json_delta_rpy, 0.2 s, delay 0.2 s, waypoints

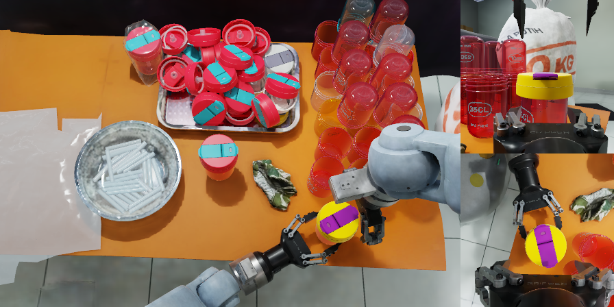R 349 -241 174, 0 0 -100, 98 22 0, 100. L 356 -229 61, 47 -88 1, -88 -47 0, 72. Camera 115 2 1086, 37 0 -93, -1 -100 0

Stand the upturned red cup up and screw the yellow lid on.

{"right": {"position": {"x": -14.5, "y": -28.6, "z": 39.9}, "rotation": {"roll": 0.2, "pitch": -0.1, "yaw": -0.6}, "grip": 0.97}, "left": {"position": {"x": 0.0, "y": 0.6, "z": -4.6}, "rotation": {"roll": 0.3, "pitch": 0.2, "yaw": -0.1}, "grip": 0.94}}
